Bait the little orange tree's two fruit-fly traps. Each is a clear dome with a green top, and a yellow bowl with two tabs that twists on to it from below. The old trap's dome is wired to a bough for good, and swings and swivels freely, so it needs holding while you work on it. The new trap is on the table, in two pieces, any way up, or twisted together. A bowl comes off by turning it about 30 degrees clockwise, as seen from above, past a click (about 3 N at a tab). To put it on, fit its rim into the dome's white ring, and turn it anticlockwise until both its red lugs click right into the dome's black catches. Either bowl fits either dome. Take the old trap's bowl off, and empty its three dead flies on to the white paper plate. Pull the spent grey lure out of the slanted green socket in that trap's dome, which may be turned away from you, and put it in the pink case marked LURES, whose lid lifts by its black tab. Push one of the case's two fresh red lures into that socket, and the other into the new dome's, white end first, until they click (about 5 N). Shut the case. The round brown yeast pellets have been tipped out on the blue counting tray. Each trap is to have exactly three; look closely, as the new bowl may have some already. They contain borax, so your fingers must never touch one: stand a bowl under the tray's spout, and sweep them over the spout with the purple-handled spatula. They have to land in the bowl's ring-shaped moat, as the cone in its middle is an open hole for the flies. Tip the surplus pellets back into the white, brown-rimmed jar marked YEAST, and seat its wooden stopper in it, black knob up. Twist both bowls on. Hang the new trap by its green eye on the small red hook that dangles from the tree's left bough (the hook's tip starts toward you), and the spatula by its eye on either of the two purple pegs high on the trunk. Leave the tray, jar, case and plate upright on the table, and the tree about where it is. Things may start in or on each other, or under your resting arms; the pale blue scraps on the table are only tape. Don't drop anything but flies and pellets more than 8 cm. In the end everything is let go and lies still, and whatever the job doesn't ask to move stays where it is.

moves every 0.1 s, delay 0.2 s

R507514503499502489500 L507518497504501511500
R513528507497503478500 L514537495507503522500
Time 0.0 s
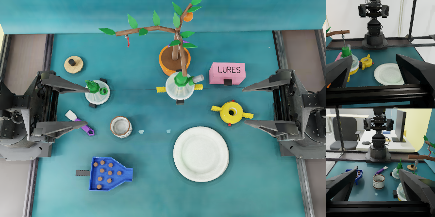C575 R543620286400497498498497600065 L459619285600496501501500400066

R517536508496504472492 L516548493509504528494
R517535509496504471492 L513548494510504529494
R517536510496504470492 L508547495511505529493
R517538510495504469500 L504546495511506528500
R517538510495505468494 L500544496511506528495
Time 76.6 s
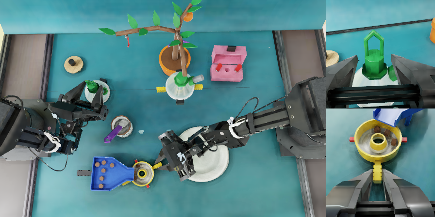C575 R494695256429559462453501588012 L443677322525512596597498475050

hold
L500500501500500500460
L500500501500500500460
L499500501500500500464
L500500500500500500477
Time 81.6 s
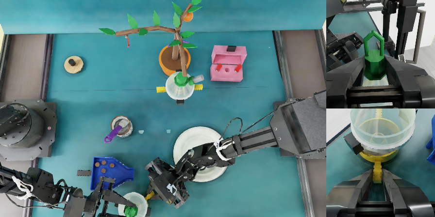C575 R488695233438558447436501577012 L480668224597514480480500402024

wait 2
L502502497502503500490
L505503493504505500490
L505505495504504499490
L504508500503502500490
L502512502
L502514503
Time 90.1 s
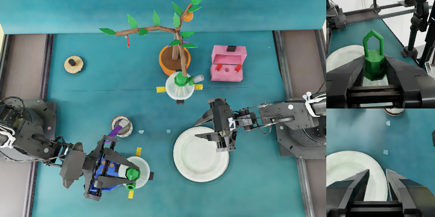C575 R525675288424565497495499600025 L484648254597517483482506402024

R543505552496526490500 L507471552498477496490
R547505548495527490500 L507472551498477496490
R551505545494528490500 L508474551498477496490
R555505540493528490500 L508483551499477496490
R558506535493528490500 L508492551499477496490
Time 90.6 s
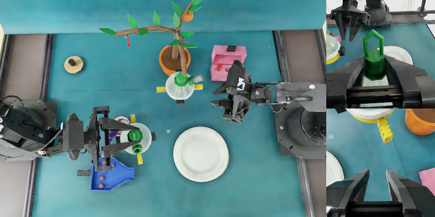C575 R542674313438575522536503593025 L485641278597517518517505402024

R561507529492529490500 L507497539500483497490
R564508524491531491500 L507496528501488497490
R565508516490531491500 L506494512501494497490
R566509510490531492500 L505492503501498497490
R553508506489530492500 L505490498501500497490
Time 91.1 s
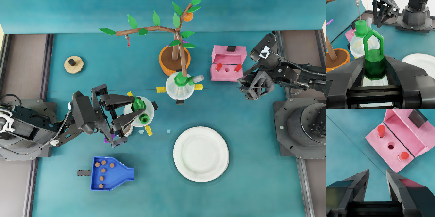C575 R568673327461585537575505566025 L487642295590517541541504409024

R542508504487529492500 L505491498
R519507506485525492500 L505491497501501497490
R501504511483523494500 L505491497501501497490
R478505516480521494500 L504493498
R463504520478521494500 L502495498
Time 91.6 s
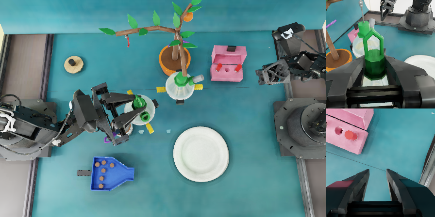C575 R582675331485594530596506528025 L487641295590516542541504409024

R460504520479518494500 L501498498
R462504517481516495500 L501498499
R472503512487511496500 L500498498
R482504508492507497500 L500497498
R491503504496503498500 L499497499
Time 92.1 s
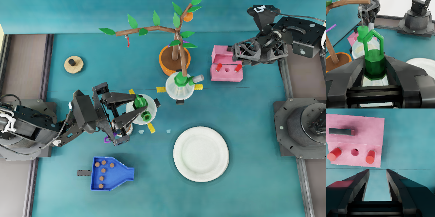C575 R567675338497600504600503499025 L488640294590514541541504409024

R496503501 L499497499
R499502500 L499498499
R500502500 L499498499
R499502500 L499497499
R499503500 L499496499
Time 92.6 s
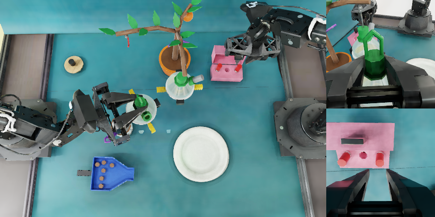C575 R565675339498600500600502496025 L488640294590514542541504409024

L499498499
hold
hold
hold
hold
hold
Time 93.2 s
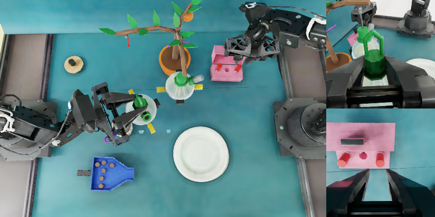C575 R564676339499600500600501496025 L488639294590514541541504409024

R502509499
R504517498499500500500
R506521496
R507519496
R507517495
R506515496497501499500
R507513496
